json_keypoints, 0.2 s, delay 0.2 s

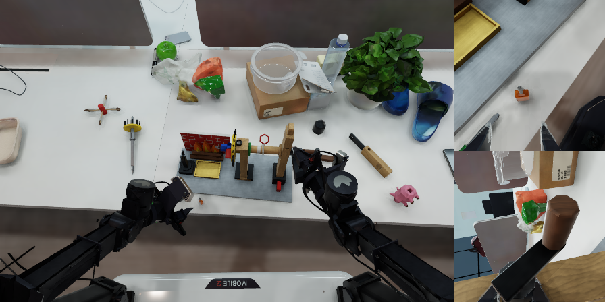R 342 -171 173, 90 37 -23, -25 2 -97, 22. L 254 131 54, 41 -58 -71, -82 -57 -1, 36. Camera -20 -14 863, 48 3 -88, -2 -100 -4
{"right": {"points": [234.3, -215.0, 199.9, 347.8, -171.1, 193.0, 337.2, -170.3, 152.4]}, "left": {"points": [204.7, 200.8, 138.4, 231.2, 115.4, 53.6, 277.0, 147.6, 54.0]}}

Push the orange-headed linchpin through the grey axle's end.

{"right": {"points": [234.3, -215.1, 199.8, 345.1, -171.0, 182.7, 339.9, -170.6, 162.8]}, "left": {"points": [203.9, 197.5, 126.6, 234.5, 111.4, 44.6, 276.4, 141.8, 44.7]}}
